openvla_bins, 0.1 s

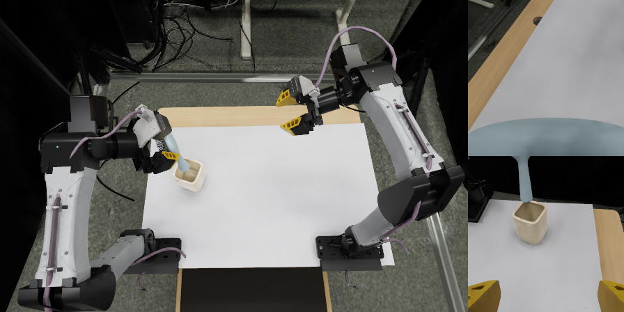R 125 -105 681, -88 26 39, -11 -92 37, 60. L -157 -32 649, 72 -8 69, 42 84 -35, 70. Camera 900, -1 -37 -93

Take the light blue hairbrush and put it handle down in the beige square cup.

128 128 128 128 128 128 166 128 128 128 128 128 128 78
